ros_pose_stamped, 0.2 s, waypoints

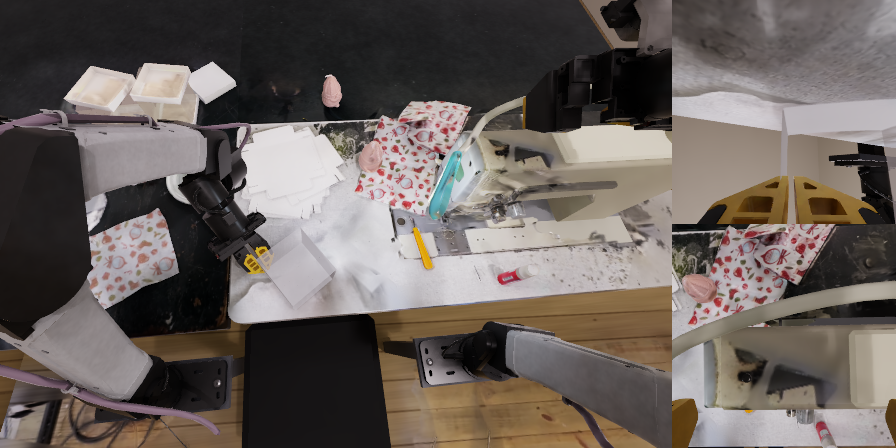R 277 -314 321, 47 0 -88, -1 -100 -1, 94. L 188 105 56, -59 -42 -69, 59 -81 -2, 2. Camera 53 3 568, 38 -7 -92, -8 -100 4
right_pose: {position: {x: 0.2768, y: -0.3145, z: 0.3208}, orientation: {x: -0.971, y: 0.005, z: -0.240, w: 0.003}}
right_gripper: {position: 0.0940}
left_pose: {position: {x: 0.1884, y: 0.1055, z: 0.0558}, orientation: {x: 0.873, y: 0.289, z: -0.375, w: 0.115}}
left_gripper: {position: 0.0015}

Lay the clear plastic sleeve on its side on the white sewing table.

right_pose: {position: {x: 0.2769, y: -0.3145, z: 0.3208}, orientation: {x: -0.971, y: 0.005, z: -0.241, w: 0.003}}
left_pose: {position: {x: 0.1885, y: 0.1064, z: 0.0556}, orientation: {x: 0.874, y: 0.286, z: -0.376, w: 0.114}}
left_gripper: {position: 0.0236}
